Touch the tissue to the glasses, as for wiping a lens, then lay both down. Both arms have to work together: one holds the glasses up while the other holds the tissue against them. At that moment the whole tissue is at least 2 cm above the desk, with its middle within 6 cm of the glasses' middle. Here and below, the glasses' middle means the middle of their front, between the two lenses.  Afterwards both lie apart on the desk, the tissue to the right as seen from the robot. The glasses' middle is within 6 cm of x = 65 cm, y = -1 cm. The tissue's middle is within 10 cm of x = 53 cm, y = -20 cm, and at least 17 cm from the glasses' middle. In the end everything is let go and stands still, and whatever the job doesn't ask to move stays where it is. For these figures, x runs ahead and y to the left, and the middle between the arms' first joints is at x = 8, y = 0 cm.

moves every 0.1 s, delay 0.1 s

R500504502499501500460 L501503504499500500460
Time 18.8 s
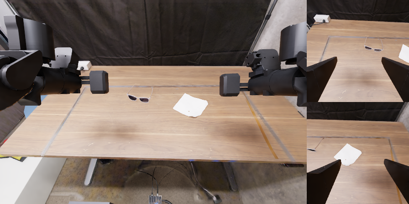C546 R569566333502566575600498500087 L445565336502565576600499499086

R499508503499503500460 L502507508499501500460
R498515507498505501474 L505514516498502500464
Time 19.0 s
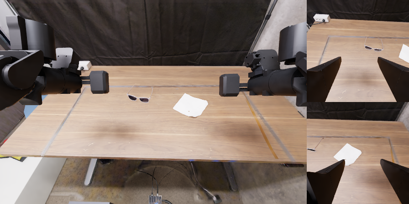C546 R569568334503567574600497499050 L445566338502566575600499499049

R498522510497507502495 L507520523497503501486
R496532514495510502508 L510528532495504501506
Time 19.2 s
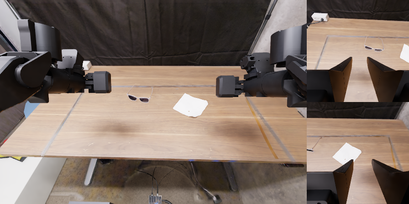C546 R568572336505568573600498495047 L446570342503567574600499497037

R495537517494513503500 L511533538494505501500
R495543519494514503500 L512535541494505501500
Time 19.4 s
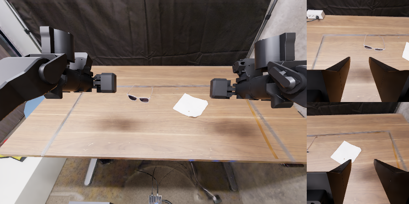C546 R567580339510572569599499487045 L448577349505571571600499494034

R495544520494514503500 L513535542494505501500
R494546520493515503500 L513535542494505501500
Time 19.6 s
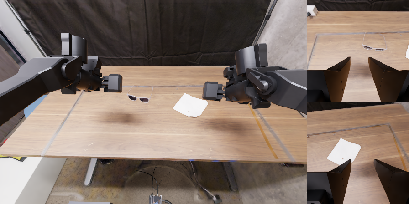C546 R566589343516575565597499477045 L451585357506574567600500491034

R494545520493515503500 L513536542493506501500
R494543520494515503500 L512536542493506501500
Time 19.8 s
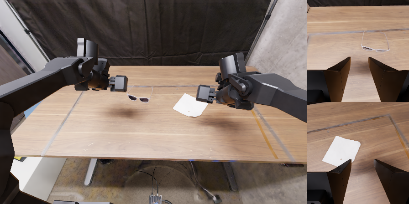C546 R565598346521578558594499467045 L453592366508577563599500487034

R494542520494514503500 L512536542494505501500
R495538517494512502500 L511533538495505502500
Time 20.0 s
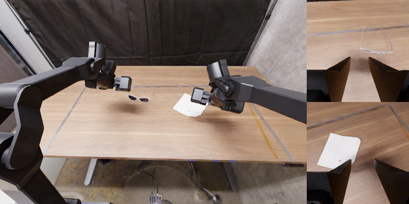C546 R564605349524581554592499460045 L455598372510579560599500485034

R496532516495511502500 L511529535495504501500
R497525512496509502500 L508524528495504501500
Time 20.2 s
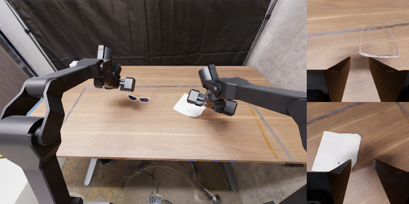C546 R563614353528584547587498451045 L458607381511582556598500481034

R497521510497507501500 L507520523496503501500
R498514507499505501500 L504512515
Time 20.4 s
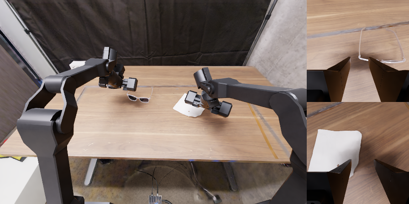C546 R563618354530585543585497447045 L459611385512584553598500479034

R498509505499503500500 L504508510499501500500
R499503502 L502503505
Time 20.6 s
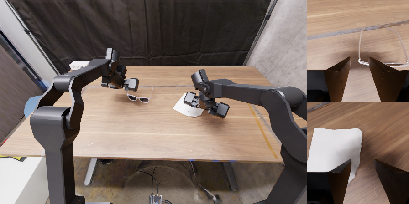C546 R562621355531585542583497445045 L460613388512584552598500478034

hold
hold
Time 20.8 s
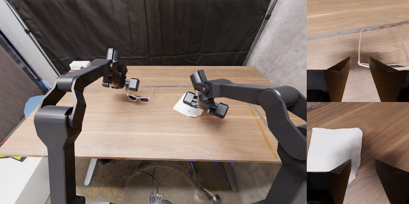C546 R562621355531585541583496445045 L460613388512584552598500478034

hold
R501504504500502501500 L501503503
R502508506 L502508506
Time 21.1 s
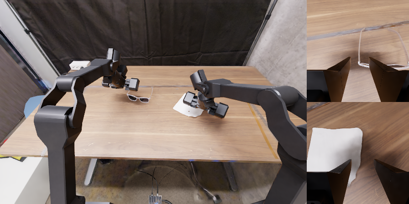C546 R562621356531585541583497444045 L460613388512584552598500478034

R502514510499504501500 L503515511500501500500
R502519512498505502500 L505519515
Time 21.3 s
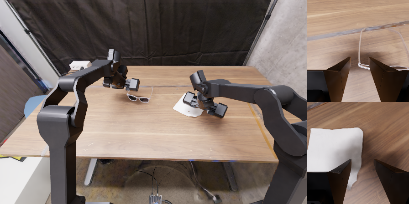C546 R563624357532586540582497443045 L461616390512584552598500478034

R502516511499504502500 L505518514
R503513507499503501500 L504516510
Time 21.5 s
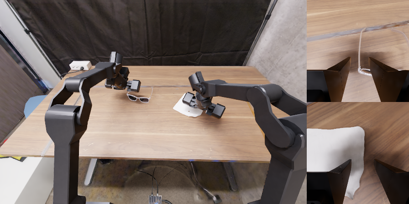C546 R563627359532587538580497440045 L462620392513585552597500477034

R502509505 L502514508
R501507504 L501514507
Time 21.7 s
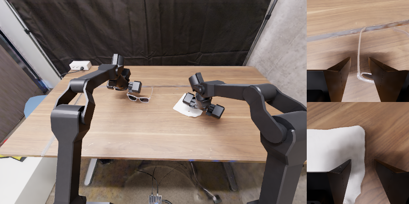C546 R564630360532587537579497439045 L463623394513585552597500477034

R501506503 L501512506
R501506502 L502510505
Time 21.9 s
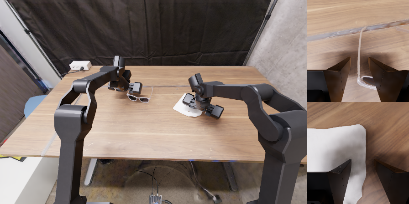C546 R564631361532587537579497438045 L463626396513585552597500477034

R501504502 L501505503
R500503500 L501501502
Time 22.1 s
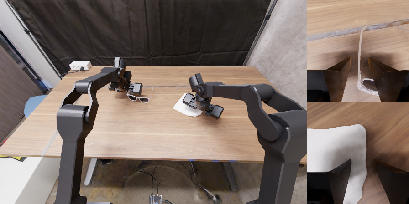C546 R564631362532587538579498438045 L463627396513585552597500477034

R500503499
R500503499
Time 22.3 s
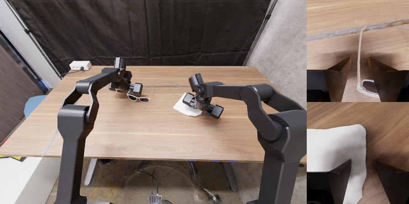C546 R564631362532587538579498438045 L463627396513584552597500477034

R500503499
R500503499
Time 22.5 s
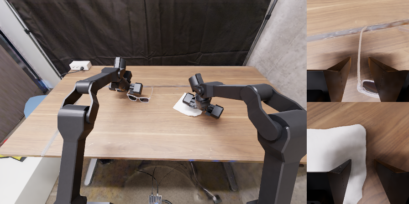C546 R564631362532587538579498438045 L463627396513584552597500477034

R500502499
R500502499
R499502499
hold
R500502499
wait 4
R500502499
R500502499
hold
hold
R500502499
hold
hold
hold
R500502499
hold
hold
hold
R500502499500500500460 L499500500500500500466
R500502499500500500460 L499501499500500500466
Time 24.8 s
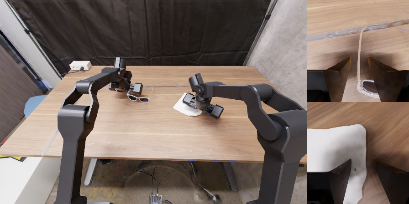C546 R564631362532587539579499438030 L463627396513584552597500477020

R501502499499500499470 L500500500500501500480
R500502498499500500491
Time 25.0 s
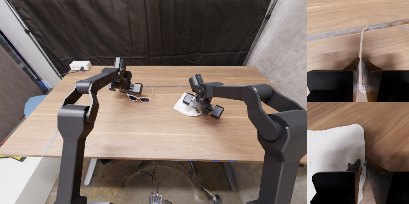C546 R564631362533586538578498438007 L463628396513584552597500477001

R499501499500500500494
R500501499500500500494
